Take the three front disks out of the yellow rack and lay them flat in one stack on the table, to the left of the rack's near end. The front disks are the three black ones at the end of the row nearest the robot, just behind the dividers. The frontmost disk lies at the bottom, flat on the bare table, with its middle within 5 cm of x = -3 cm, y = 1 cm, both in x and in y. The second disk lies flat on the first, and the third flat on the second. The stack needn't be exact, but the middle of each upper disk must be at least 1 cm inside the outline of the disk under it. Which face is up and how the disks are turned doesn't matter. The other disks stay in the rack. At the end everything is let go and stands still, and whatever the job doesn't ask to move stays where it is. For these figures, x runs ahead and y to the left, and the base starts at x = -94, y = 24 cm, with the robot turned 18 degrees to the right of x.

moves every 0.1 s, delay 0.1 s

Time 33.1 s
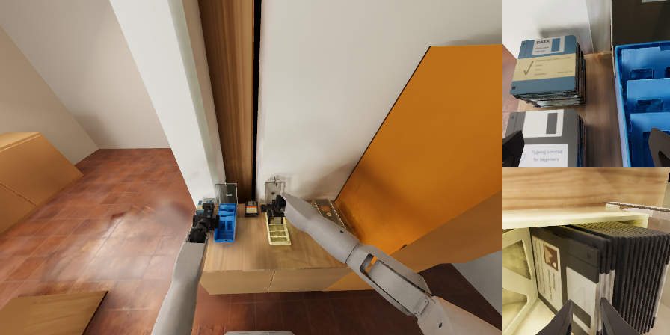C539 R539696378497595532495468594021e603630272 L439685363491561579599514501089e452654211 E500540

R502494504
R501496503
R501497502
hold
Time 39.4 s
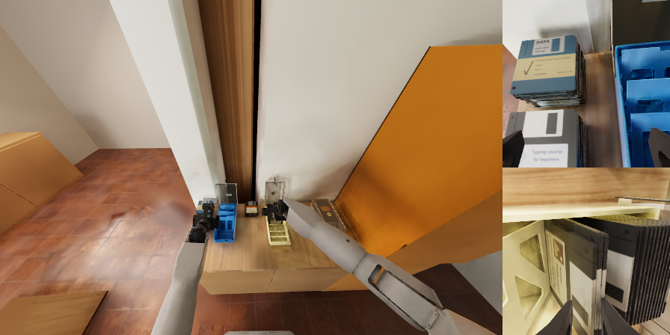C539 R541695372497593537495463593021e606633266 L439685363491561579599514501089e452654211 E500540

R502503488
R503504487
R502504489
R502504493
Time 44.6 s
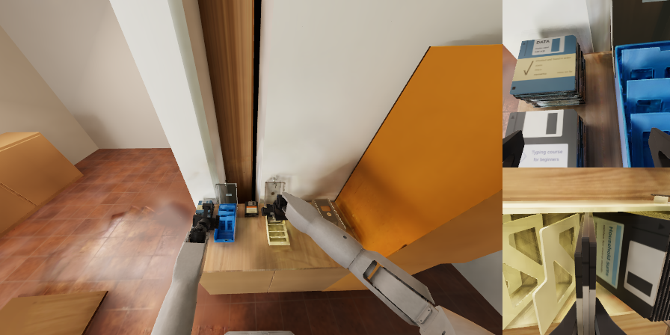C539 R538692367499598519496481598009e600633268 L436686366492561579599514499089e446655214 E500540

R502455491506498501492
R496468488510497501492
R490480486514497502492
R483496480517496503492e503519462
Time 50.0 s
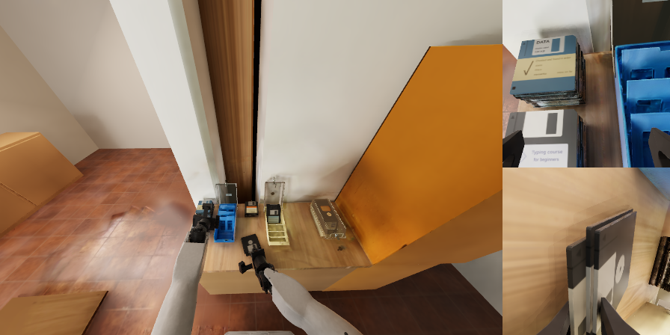C539 R502715331477565573482424562019e591652219 L436686366492561579599514499089e446655214 E500540

R504506497493500498493
R504507497495501499494
R504508494497501499494
R504508494497500499504
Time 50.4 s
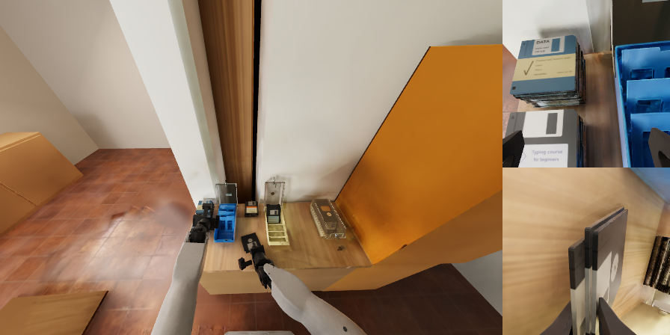C539 R502713333478566571481425564017e591652221 L436686366492561579599514499089e446655214 E500540

R504508494497500499500
R504508494497501499500
R504508494497501499500
R503507495497500499500
R503507495497500499500
R503507495497500499500
R503507495497500499500
R504507495497500499500
R503507495497500499500
R503507495497500499500
R503506495496501499514
R503504495495501498506
R502499498496500498510
R499489505498499499505
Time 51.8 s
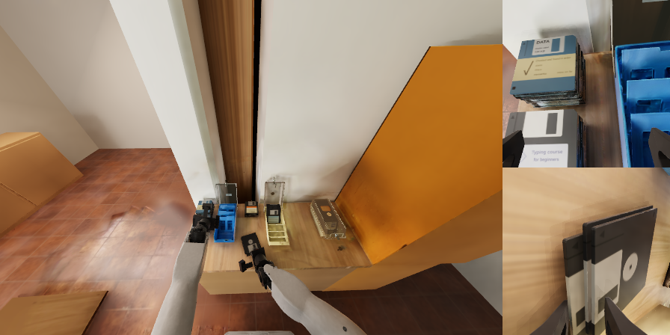C539 R503717330480572567480430569026e591652221 L436686366492561579599514499089e446655214 E500540

R500491501497499499505
R501491497497500499500
R502490492
R503489490500500500500
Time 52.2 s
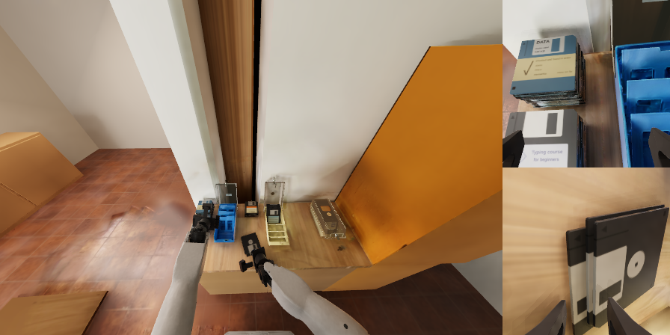C539 R504717328481576562478435573030e592651222 L436686366492561579599514499089e446655214 E500540

R504486485
R505482484
R505471484504499501521
R505464484505499501521
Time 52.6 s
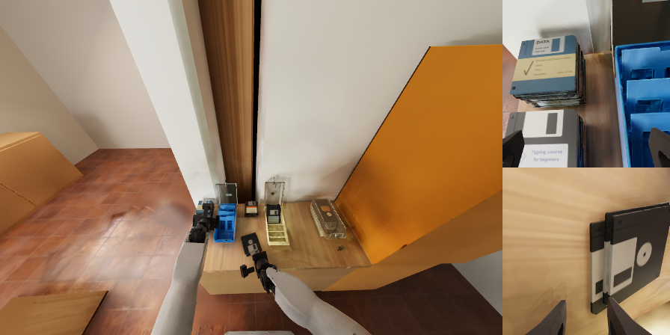C539 R506713321481578560479437575034e597650218 L436686366492561579599514499089e446655214 E500540

R505457484506500502513e516494477
R506455484507500502500e514494475
R504455481506500502500
R504456481506499502500
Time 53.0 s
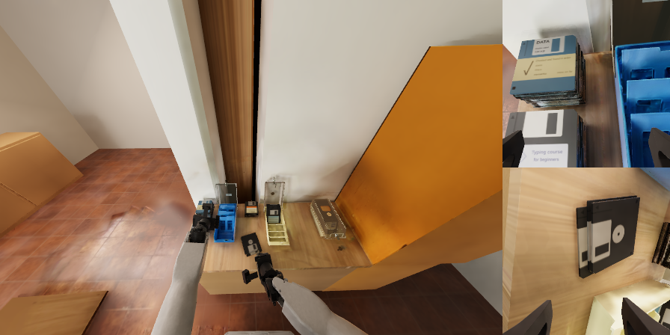C539 R509700314480574564480433571050e603649211 L436686366492561579599514499089e446655214 E500540

R503469492505500501500
R501484499503500501500e500498491
R499492504e495500494
R497491504
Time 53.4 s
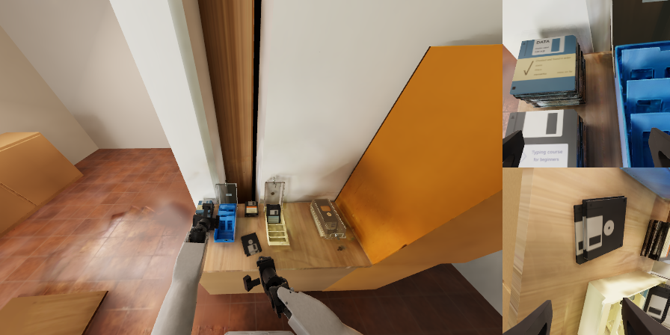C539 R511693309480572566480431569050e607647207 L436686366492561579599514499089e446655214 E500540

R496491503
R497491503
R498492504
R499494503
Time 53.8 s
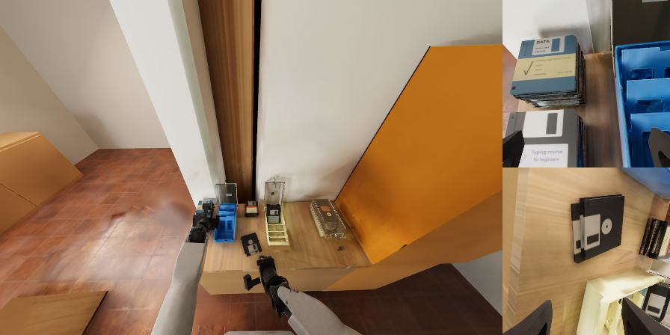C539 R510692309480572567480430569050e607647206 L436686366492561579599514499089e446655214 E500540

R499496502
R500497501
R500497501
R500498500
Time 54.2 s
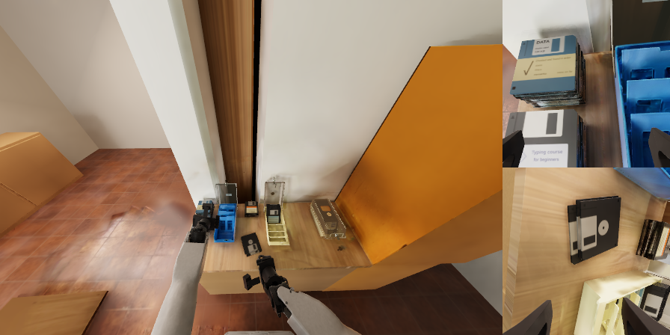C539 R510692310479571567480430568050e606647206 L436686366492561579599514499089e446655214 E500540

hold
hold
hold
hold
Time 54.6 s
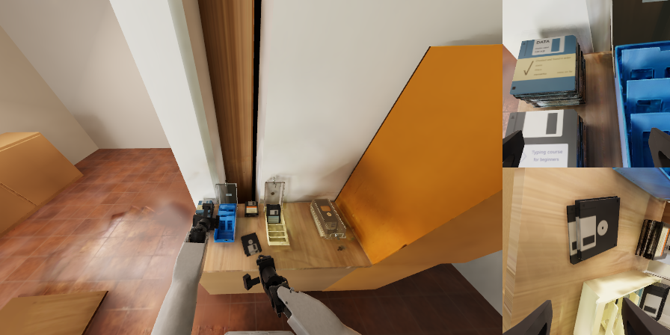C539 R510691310479571567480430568050e606647206 L436686366492561579599514499089e446655214 E500540

hold
hold
hold
hold
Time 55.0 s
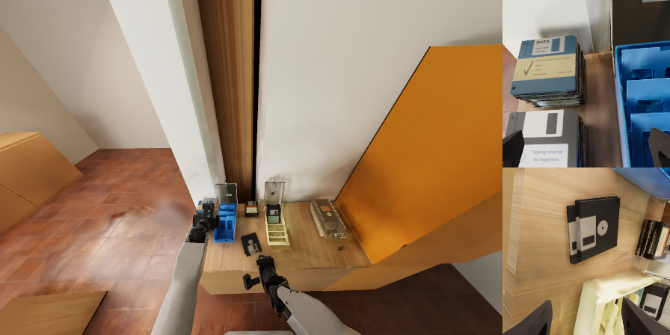C539 R510691310479571567480430568050e606647206 L436686366492561579599514499089e446655214 E500540

hold
hold
hold
hold
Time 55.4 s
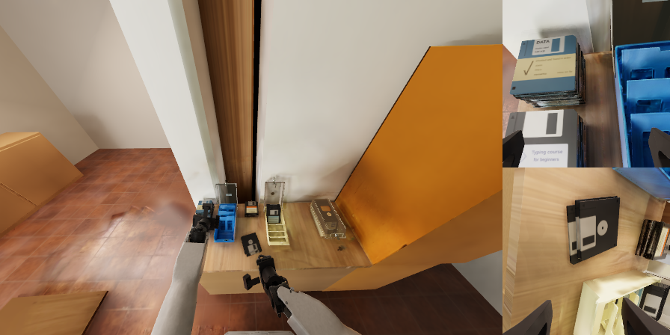C539 R510691310479571567480430568050e606647206 L436686366492561579599514499089e446655214 E500540

done
